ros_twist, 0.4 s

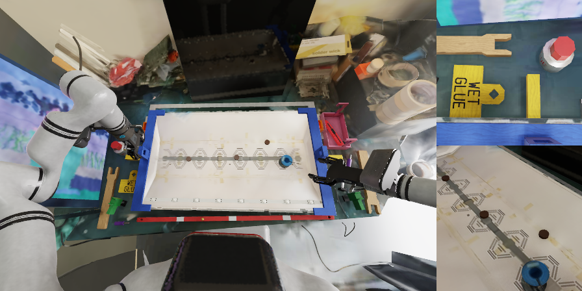R 287 -296 144, 38 51 -77, 80 -60 0, 60. L 357 320 158, 0 15 -99, 100 0 0, 55. Camera 146 -4 750, 35 6 -94, 2 -100 -6

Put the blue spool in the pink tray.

right_twist: {linear: {x: 0.077, y: 0.107, z: -0.094}, angular: {x: 0.00, y: 0.00, z: 0.00}}
right_gripper: {position: 0.060}
left_twist: {linear: {x: 0.000, y: 0.000, z: 0.000}, angular: {x: 0.00, y: 0.00, z: 0.00}}
left_gripper: {position: 0.056}
